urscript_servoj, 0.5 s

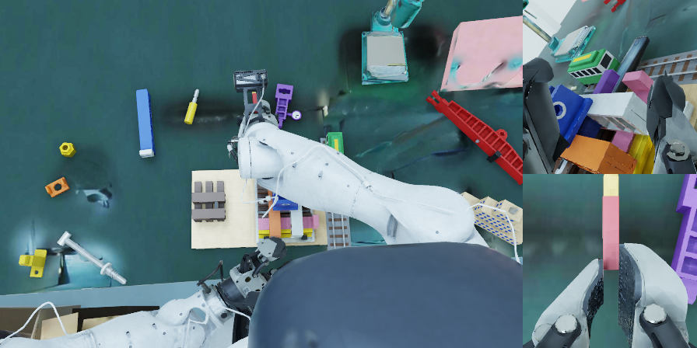R joints -22 -92 -6 -48 10 49 8, 584 34 74, 70 4 -71, 2 -100 -4, 8. L joints 61 -47 4 -94 94 41 25, 245 -3 135, 50 -86 6, -63 -41 -66, 49. Camera 170 52 1050, 26 -2 -97, -7 -100 0
servoj([-0.3867, -1.6086, -0.1036, -0.8398, 0.1698, 0.8530, 0.1360]) # right
rq_move(239) # right
servoj([1.0694, -0.8243, 0.0766, -1.6378, 1.6468, 0.7100, 0.4423]) # left
rq_move(152) # left

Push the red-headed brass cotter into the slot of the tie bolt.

servoj([-0.4165, -1.4951, 0.0968, -1.0593, 0.2830, 0.9828, 0.0629]) # right
rq_move(255) # right
servoj([1.0613, -0.7311, -0.0717, -1.7471, 1.3923, 0.4878, 0.4565]) # left
rq_move(129) # left
